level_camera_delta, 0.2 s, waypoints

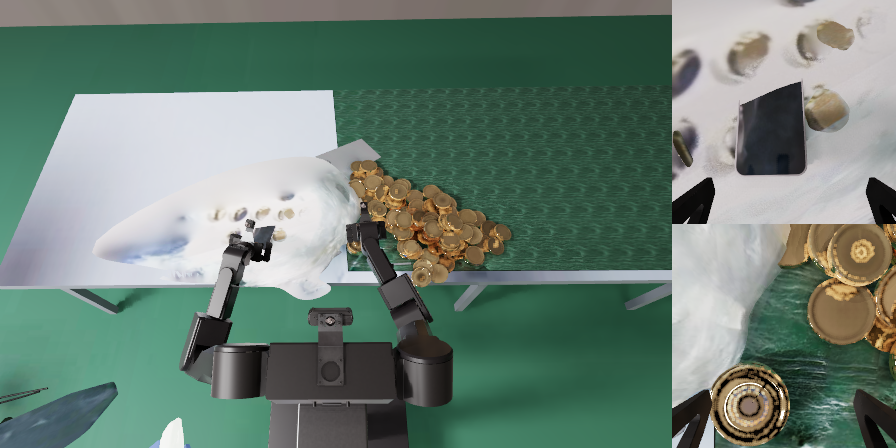R 89 1307 668, 0 91 42, 100 -4 8, 96. L -298 1224 587, 18 75 64, 96 -1 -26, 99. Camera 1392, -1 88 47, 100 2 0

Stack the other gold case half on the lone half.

R515500515499529499502 L500500500499500501501
